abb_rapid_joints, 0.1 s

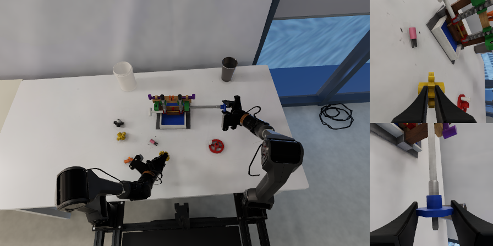R joints -7 100 -42 -62 -41 -37, 423 -237 137, 79 45 -42, 49 -3 87, 46. L joints -77 89 -21 -76 -44 -34, 208 71 77, 76 -28 -59, 35 -60 72, 9. Camera -124 -39 979, 49 0 -87, -5 -100 -3
T_ROB_R: MoveAbsJ [-6.7,100.2,-41.9,-62.3,-41.2,-37.4], vmax, fine, tool0;
T_ROB_R: g_MoveTo 45.8;
T_ROB_L: MoveAbsJ [-76.8,89.2,-20.8,-76.1,-43.9,-33.6], vmax, fine, tool0;
T_ROB_L: g_MoveTo 8.6;

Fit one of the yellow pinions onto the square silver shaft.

T_ROB_R: g_MoveTo 0.0;
T_ROB_L: MoveAbsJ [-76.9,89.1,-20.8,-76.2,-43.8,-33.5], vmax, fine, tool0;
T_ROB_L: g_MoveTo 0.0;
